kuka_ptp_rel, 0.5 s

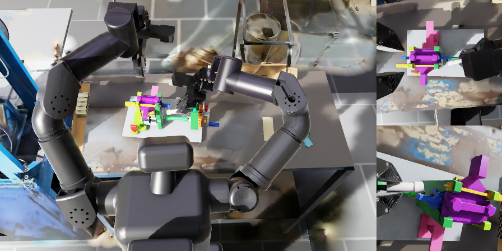R joints 54 -138 -59 -107 -69 30 44, 449 -43 142, 0 50 -87, 100 8 5, 16. L joints -152 15 -124 -80 53 42 -92, 458 88 377, -1 1 -100, -99 12 1, 33. Camera -323 -65 1276, 52 -1 -85, -2 -100 0

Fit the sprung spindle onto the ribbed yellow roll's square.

R: PTP_REL {A1 -0.24, A2 0.98, A3 0.48, A4 -0.11, A5 0.87, A6 -0.50, A7 0.82}
R: GRIP(2.7)
L: GRIP(34.2)
